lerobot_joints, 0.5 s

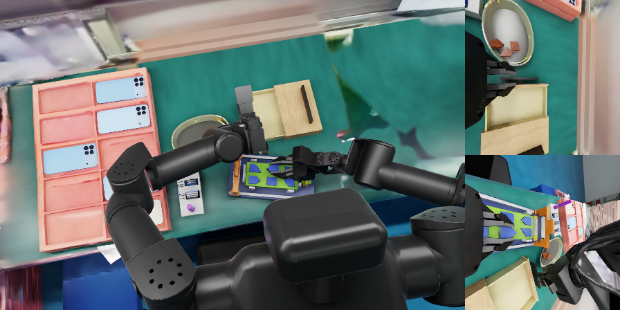R joints -21 -55 65 -114 -26 19 19, 293 -50 67, 17 75 -63, 98 -22 0, 24. L joints -55 28 -90 -95 112 7 71, 451 30 77, 47 3 -88, 6 -100 0, 21. Camera 65 122 1175, 25 -4 -97, -14 -99 0
{"right_j1.pos": -20.7, "right_j2.pos": -55.2, "right_j3.pos": 64.6, "right_j4.pos": -114.4, "right_j5.pos": -26.2, "right_j6.pos": 18.6, "right_j7.pos": 19.1, "right_grip.pos": 23, "left_j1.pos": -55.2, "left_j2.pos": 27.7, "left_j3.pos": -89.5, "left_j4.pos": -95.0, "left_j5.pos": 111.6, "left_j6.pos": 6.6, "left_j7.pos": 71.4, "left_grip.pos": 20}

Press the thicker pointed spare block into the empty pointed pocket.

{"right_j1.pos": -20.7, "right_j2.pos": -54.8, "right_j3.pos": 64.7, "right_j4.pos": -113.3, "right_j5.pos": -25.9, "right_j6.pos": 17.9, "right_j7.pos": 20.0, "right_grip.pos": 34, "left_j1.pos": -55.2, "left_j2.pos": 27.7, "left_j3.pos": -89.5, "left_j4.pos": -95.0, "left_j5.pos": 111.6, "left_j6.pos": 6.6, "left_j7.pos": 71.4, "left_grip.pos": 19}
